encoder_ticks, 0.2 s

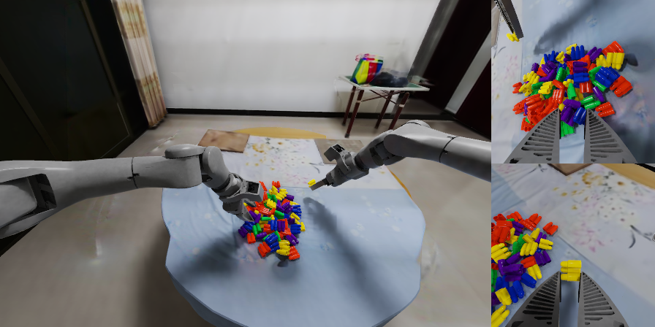R joints 16 -59 -77 -81 62 -46 19, 677 -275 92, 45 30 -84, 57 -82 2, 34. L joints -16 48 85 -120 -8 49 -42, 527 5 99, 30 -36 -89, -91 19 -38, 44. Base. Camera 47 25 663, 81 0 -58, 0 -100 0
2235,1376,1175,1126,2754,1522,2266,34,1860,2592,3019,687,1953,2607,1567,44,0,0,2048

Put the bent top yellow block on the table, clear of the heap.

2144,1337,1258,1130,2856,1566,2169,0,1866,2582,3017,689,1953,2611,1573,46,0,0,2048
